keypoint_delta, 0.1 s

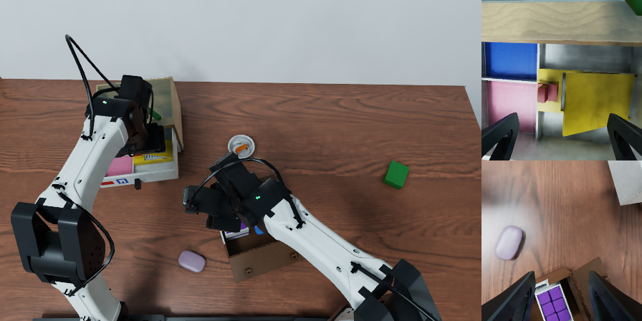R -77 718 237, -54 83 15, 7 -14 99, 49. L -260 714 406, -16 95 26, 98 11 18, 77. Camera 879, -1 89 46, 100 1 0

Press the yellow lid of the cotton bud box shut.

R517485514537516472509516480 L499487503509494512499497515
